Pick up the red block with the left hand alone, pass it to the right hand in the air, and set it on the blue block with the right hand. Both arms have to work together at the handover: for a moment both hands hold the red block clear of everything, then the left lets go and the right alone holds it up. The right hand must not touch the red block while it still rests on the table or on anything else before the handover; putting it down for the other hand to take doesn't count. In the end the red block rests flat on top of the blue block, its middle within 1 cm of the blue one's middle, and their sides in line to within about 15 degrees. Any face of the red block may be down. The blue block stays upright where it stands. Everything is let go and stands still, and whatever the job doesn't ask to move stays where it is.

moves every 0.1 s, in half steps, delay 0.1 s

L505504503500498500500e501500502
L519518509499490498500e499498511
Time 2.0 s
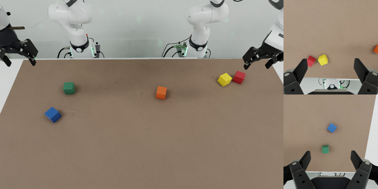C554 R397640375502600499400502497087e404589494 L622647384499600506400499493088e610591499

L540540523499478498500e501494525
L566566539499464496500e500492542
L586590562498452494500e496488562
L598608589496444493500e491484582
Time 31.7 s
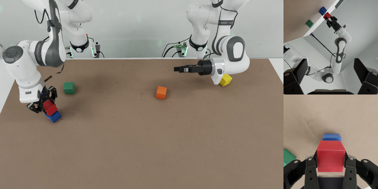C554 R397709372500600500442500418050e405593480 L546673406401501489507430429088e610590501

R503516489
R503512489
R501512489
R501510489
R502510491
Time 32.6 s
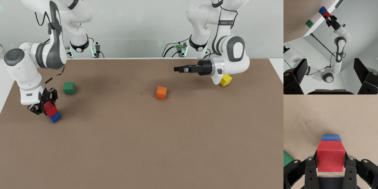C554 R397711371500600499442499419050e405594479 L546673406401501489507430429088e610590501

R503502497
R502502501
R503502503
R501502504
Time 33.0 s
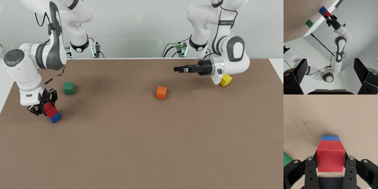C554 R397711370500600499442499419050e405594478 L546673406401501489507430429088e610590501

R501502504
R501502504
R501502504
R501502504
R501502504
R501502504502500499537
R501502504502500499537
R501494504502500499537
R501484502500500500529
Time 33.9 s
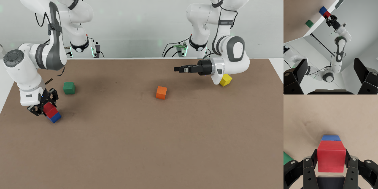C554 R398712370500600500441500419064e405594478 L546673406401501489507430429088e610590501

R499446498500500500516
R499412496
R499376496
R498350499
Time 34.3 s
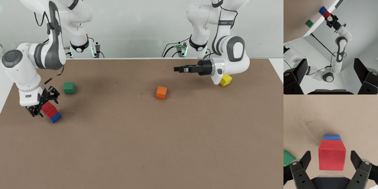C554 R398708370501600502441502419086e405594478 L546673406401501489507430429088e610590501

R497380503
R495418506
R492458509
R492480509
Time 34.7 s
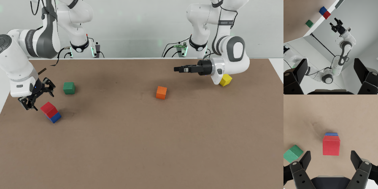C554 R399694369502600501441502419086e404592483 L546673406401501489507430429088e610590501

R492486507
R492486507
R492486507
R492486507
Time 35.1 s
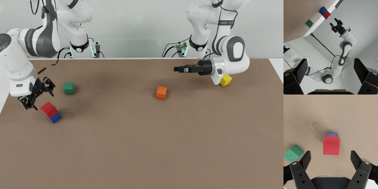C554 R399693369502600501441502419086e404592484 L546673406401501489507430429088e610590501

R492488507
R494492508
R498498507
R499502504
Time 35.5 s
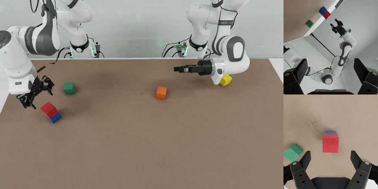C554 R398691370500600500441501419086e404592485 L546673406401501489507430429088e610590501

hold
hold
hold
hold
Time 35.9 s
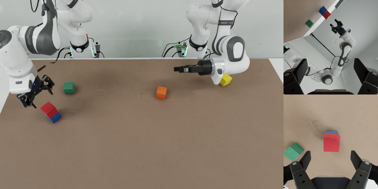C554 R398692371500600501441501419086e404592485 L546673406401501489507430429088e610590501

hold
hold
hold
hold
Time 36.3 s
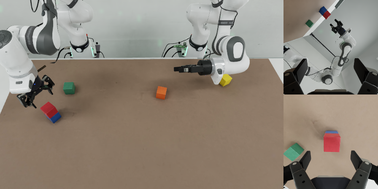C554 R398692371500600501441501419086e404592485 L546673406401501489507430429088e610590501

hold
hold
hold
hold
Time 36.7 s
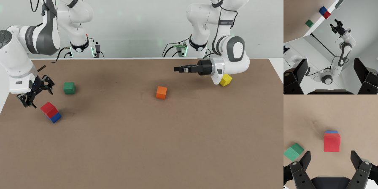C554 R398692371500600501441501419086e404592485 L546673406401501489507430429088e610590501

hold
hold
hold
hold
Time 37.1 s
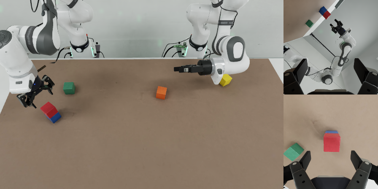C554 R398692371500600501441501419086e404592485 L546673406401501489507430429088e610590501

done
